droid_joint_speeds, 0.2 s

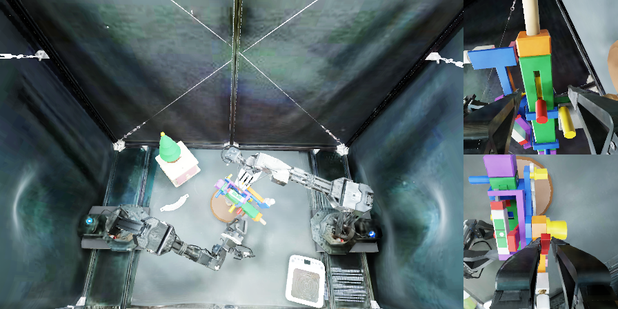R joints -20 9 -17 -2 87 17, 149 -53 276, 10 16 -98, 82 -58 -1, 9. L joints -21 40 9 -81 -82 154, 35 -50 134, 83 -55 0, 22 34 -91, 51. Camera -217 19 1256, 44 -1 -90, 1 -100 2

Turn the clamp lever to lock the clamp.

[-0.09, 0.47, -0.67, 0.18, 0.72, -0.06, 1.00, 0.00, 0.00, 0.00, 0.00, 0.00, 0.00, 0.17]
